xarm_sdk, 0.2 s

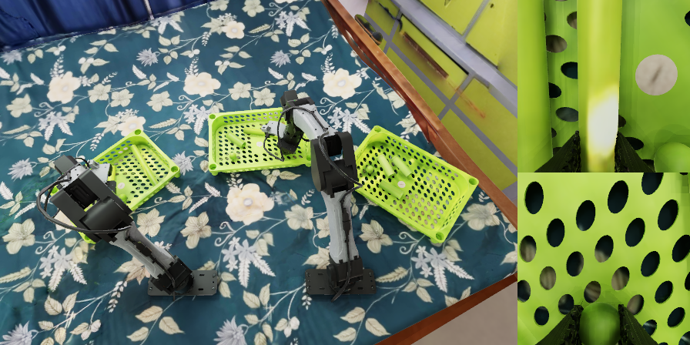R 451 -93 28, 6 14 -99, 91 -42 -1, 23. L 281 516 20, 25 12 -96, 12 -99 -9, 21. Camera -154 -15 966, 48 2 -88, 0 -100 -2
right.set_servo_cartesian([451.5, -92.8, 27.7, -179.4, -8.9, 65.3])
right.set_gripper_position(212)
left.set_servo_cartesian([280.6, 515.9, 20.1, -174.5, -15.0, 5.4])
left.set_gripper_position(192)

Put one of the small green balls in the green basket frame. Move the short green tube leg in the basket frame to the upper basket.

right.set_servo_cartesian([452.6, -94.8, 28.7, -179.6, -8.8, 64.9])
right.set_gripper_position(0)
left.set_servo_cartesian([282.5, 518.9, 23.2, -173.7, -15.8, 5.5])
left.set_gripper_position(0)
